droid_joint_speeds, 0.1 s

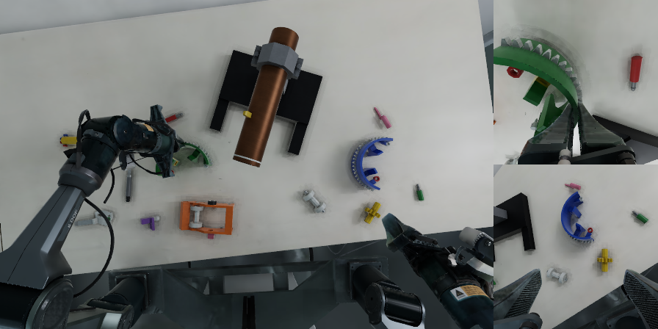R joints -17 39 -32 10 62 17, 159 -321 198, 50 1 -87, -52 -79 -31, 100. L joints -14 117 -76 -20 52 -98, 371 159 63, 1 -26 -97, 99 14 -3, 6. Camera 296 -17 696, 2 1 -100, -5 -100 -1

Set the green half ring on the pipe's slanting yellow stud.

[0.00, 0.00, 0.00, 0.00, 0.00, 0.00, 0.00, -0.17, -0.23, 0.11, 0.35, 0.04, 0.31, 1.00]
